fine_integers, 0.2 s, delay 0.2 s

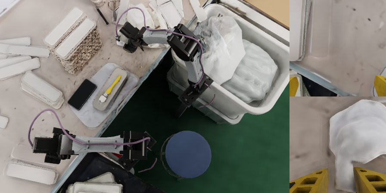R 443 -152 43, 44 4 -89, 32 -94 12, 29. L 267 467 204, 42 30 -86, 58 -82 0, 90. Camera -66 243 1260, 19 -19 -96, -72 -70 0
44294,-15246,4336,29667,5419,7073,2902,26735,46650,20353,-27461,-8690,-7550,8955

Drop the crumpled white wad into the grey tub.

44604,-15683,4525,29487,5267,7239,1111,26733,46647,20362,-27451,-8682,-7573,8954
